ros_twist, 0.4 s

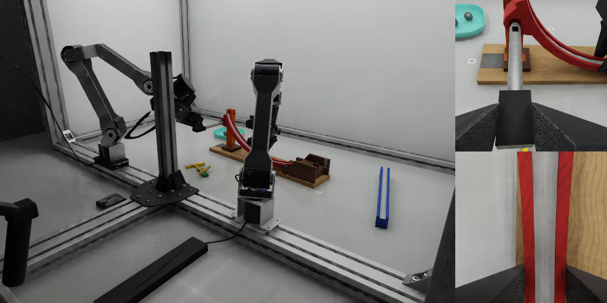R 375 -60 40, 2 18 -98, 100 -7 1, 28. L 249 124 145, 76 -8 -65, -9 -100 1, 26. Camera -594 -693 500, 72 59 -36, 63 -78 0

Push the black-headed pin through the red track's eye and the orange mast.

right_twist: {linear: {x: 0.000, y: 0.000, z: 0.000}, angular: {x: 0.00, y: 0.00, z: 0.00}}
right_gripper: {position: 0.000}
left_twist: {linear: {x: 0.027, y: -0.001, z: -0.001}, angular: {x: 0.00, y: 0.00, z: 0.00}}
left_gripper: {position: 0.000}
